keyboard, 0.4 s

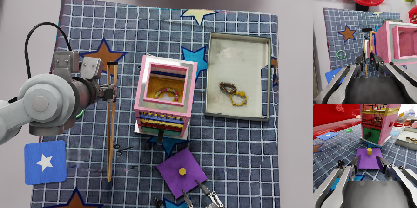R 100 1091 49, -48 43 76, 85 1 53, 49. L -115 870 277, 25 91 33, 97 -21 -14, 25. Camera 1155, 0 96 27, 100 0 0

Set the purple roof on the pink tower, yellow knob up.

L> a9 f46 w1 k6 q4 j3 x25
